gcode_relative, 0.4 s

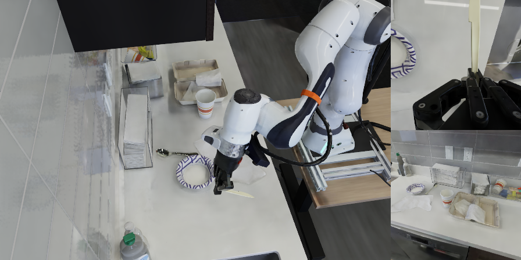R 519 332 363, 22 23 -95, -9 97 21, 7. Camera 651 839 1284, -8 -63 -77, -99 12 0

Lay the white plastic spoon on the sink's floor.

G91 G1 X1.6 Y44.0 Z-18.4 A-0.5 B3.4 C-4.5 S0.0
